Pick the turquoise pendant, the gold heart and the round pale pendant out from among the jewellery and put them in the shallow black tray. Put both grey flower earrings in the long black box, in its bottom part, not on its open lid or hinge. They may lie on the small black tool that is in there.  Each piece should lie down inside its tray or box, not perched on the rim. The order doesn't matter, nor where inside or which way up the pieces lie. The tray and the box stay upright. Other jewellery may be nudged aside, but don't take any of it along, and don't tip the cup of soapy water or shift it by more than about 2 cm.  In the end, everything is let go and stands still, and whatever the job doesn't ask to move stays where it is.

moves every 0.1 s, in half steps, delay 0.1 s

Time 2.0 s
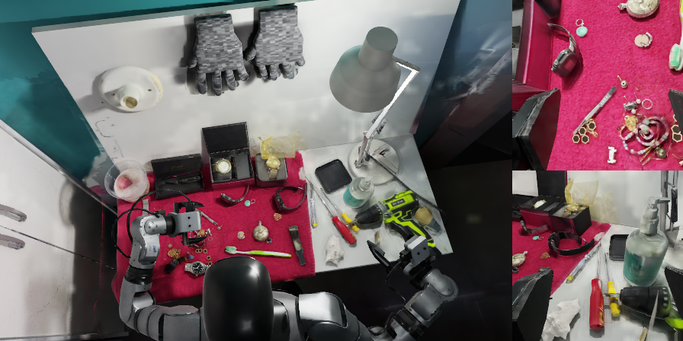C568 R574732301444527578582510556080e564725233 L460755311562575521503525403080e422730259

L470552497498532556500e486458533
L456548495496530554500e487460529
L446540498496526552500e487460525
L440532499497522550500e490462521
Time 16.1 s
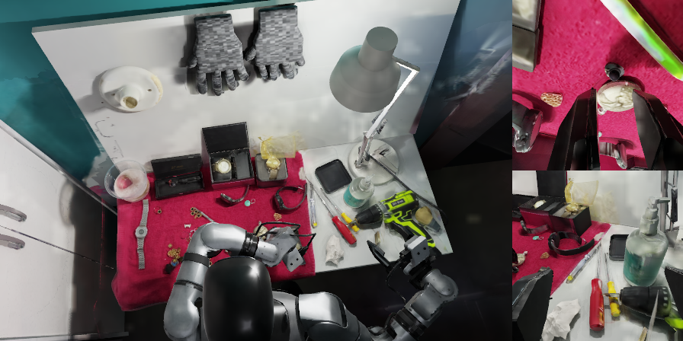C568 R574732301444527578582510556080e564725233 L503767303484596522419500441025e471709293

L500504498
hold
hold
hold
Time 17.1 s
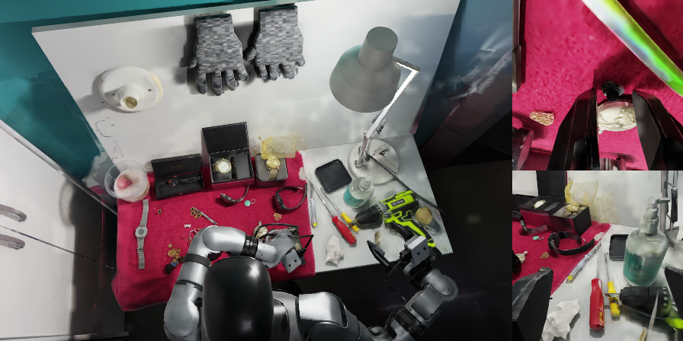C568 R574732301444527578582510556080e564725233 L502774303484596522419500441025e471713292

L500506502e508490501
L500504500500500500482e508490501
L498506496498498502482
L498506496498498500491
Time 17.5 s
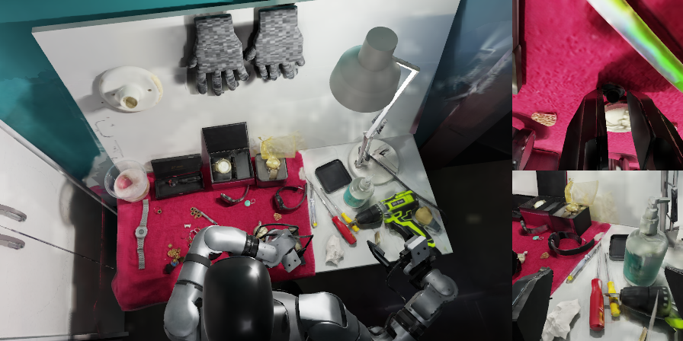C568 R574732301444527578582510556080e564725233 L502774304484596523419501441014e472712292

L498506496498500500494
L498504496498500500494
L498504496498500500494
L501480494
L503456492
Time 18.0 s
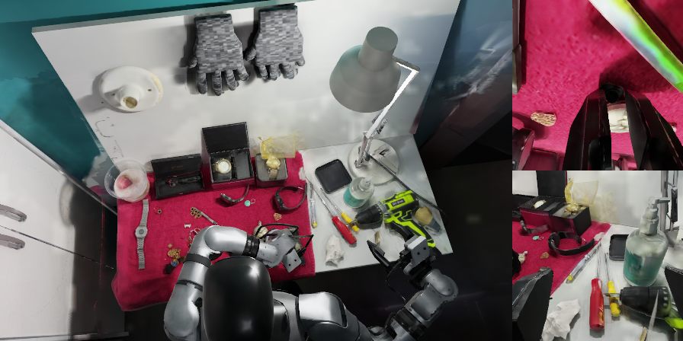C568 R574732301444527578582510556080e564725233 L502774303484596523419501441014e471712292

L484434518500496500490
L463428548502488500490
L447428565502486500490
L451428563502490498490e453430511
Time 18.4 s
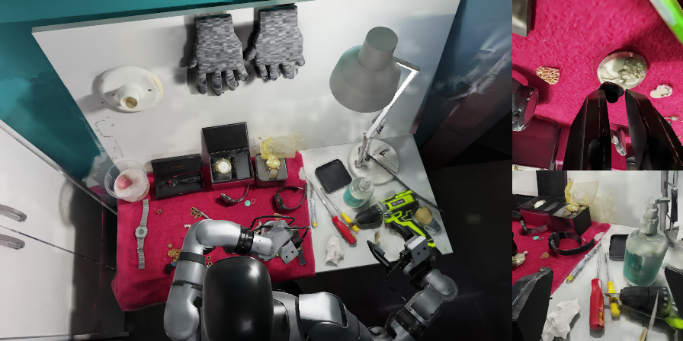C568 R574732301444527578582510556080e564725233 L498764309483595525421502438014e467704294

L451428563504490498490e455430505
L451430563504488498490
L447434565502488500490
L446428571504486498490
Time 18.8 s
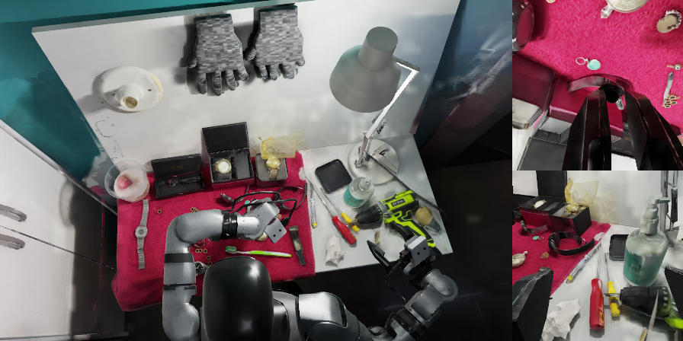C568 R574732301444527578582510556080e564725233 L487750322481594528426505433014e459693295

L448424573506488499490
L448422573506488497490e483454488
L467446549504492496490e493464491
L483474522500494498490
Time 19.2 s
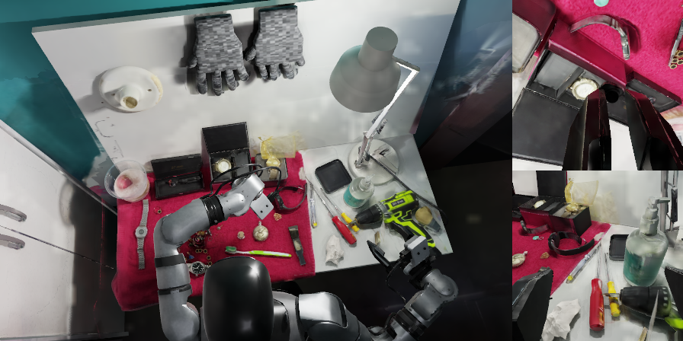C568 R574732301444527578582510556080e564725233 L479738334479593531430508429014e455688294

L496494504
L498492504
L500492502
L500492502
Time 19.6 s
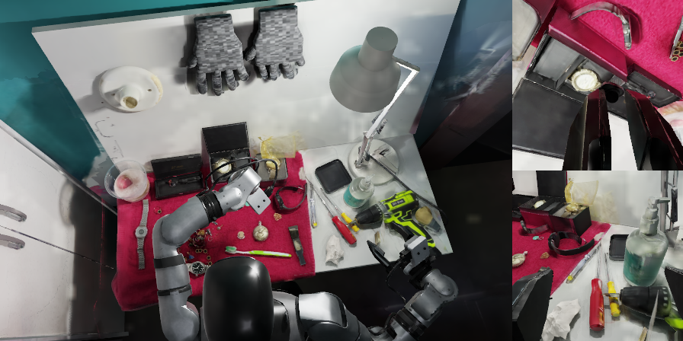C568 R574732301444527578582510556080e564725233 L479739334479593529430507429014e455686294

L500492502
L500494502
hold
hold
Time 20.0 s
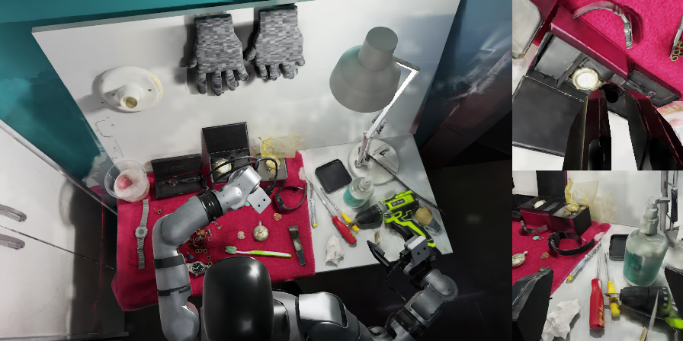C568 R574732301444527578582510556080e564725233 L479738334479593529431507428014e455686293

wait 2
L493504505500498498490e496502500
L477514524503496494490e486512502
L451530545505490490490e474526503
L421548562507486489490e463540504
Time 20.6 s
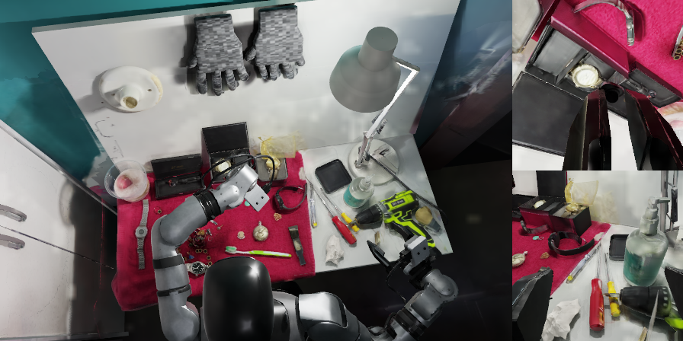C568 R574732301444527578582510556080e564725233 L477739336481594529433509427014e453687293

L390562571509484489490e456548501
L360572565511482491490e450552497
L340578551511480495490e449554490
L328578530508482501490e449552486
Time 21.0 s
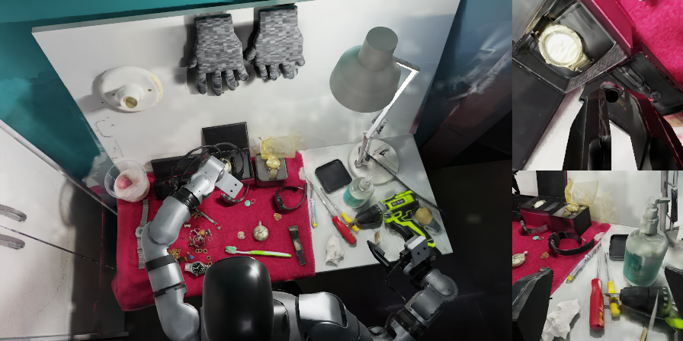C568 R574732301444527578582510556080e564725233 L453752348485594532445518419014e444696293

L330574508506484503490e456548483
L346562489503488506490e460540480
L376548478503490506490e466530482
L420532481501496506490e479518488
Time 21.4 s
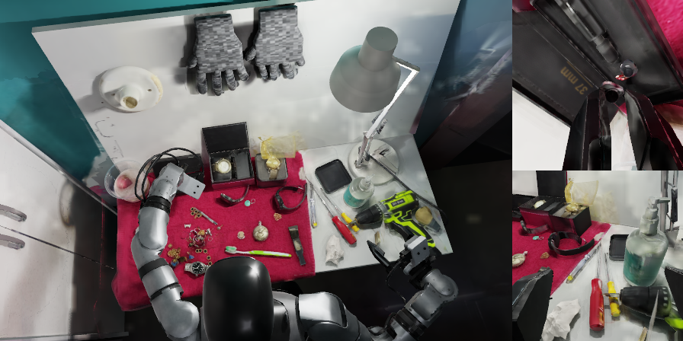C568 R574732301444527578582510556080e564725233 L427764347480592533453520414014e437703290

L459516490e491508493
L487510495
L495508493
L497508494
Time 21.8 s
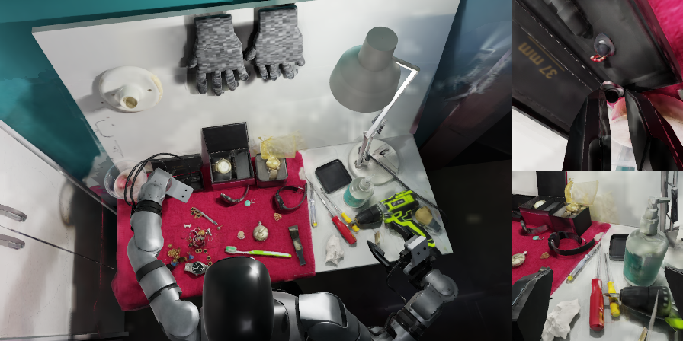C568 R574732301444527578582510556080e564725233 L422765347479592534453521414014e435705289

L497508494
L494508495
L496506496
L496504498
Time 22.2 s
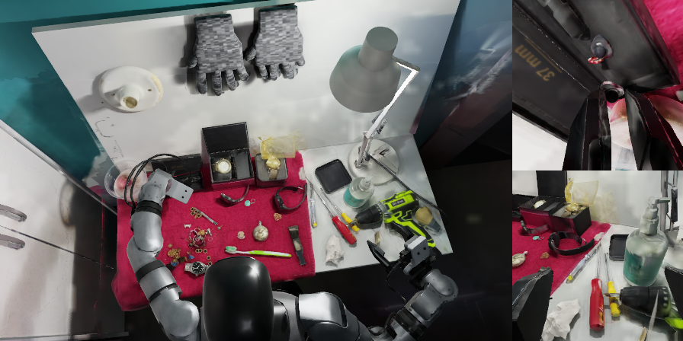C568 R574732301444527578582510556080e564725233 L422766346479592533453520414014e435705289

hold
hold
hold
hold
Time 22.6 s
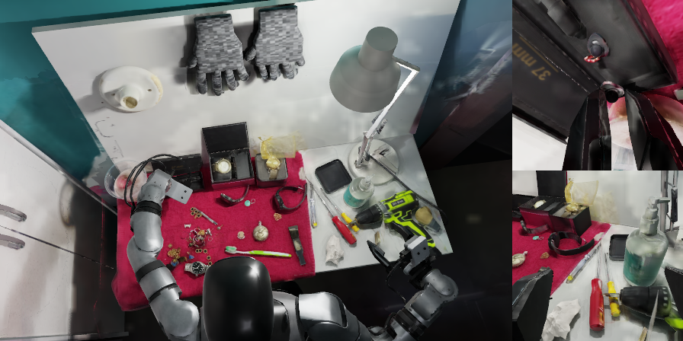C568 R574732301444527578582510556080e564725233 L422766346479592533453520414014e435706289

L502518498
L502534496
L500530498
L498516500
L498504502
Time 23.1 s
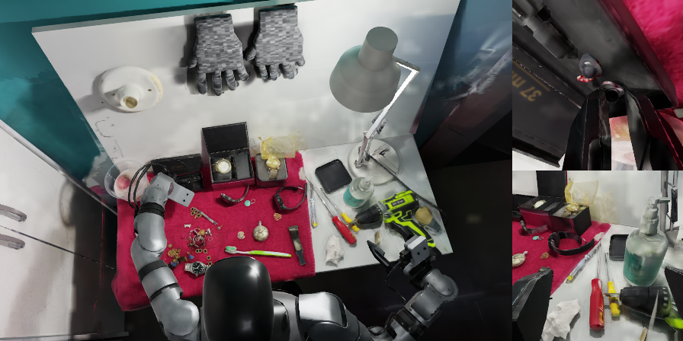C568 R574732301444527578582510556080e564725233 L422771345479592533453520414014e436708289

hold
L498500502500498500514
L498500500500498500511
L500500500500500500508
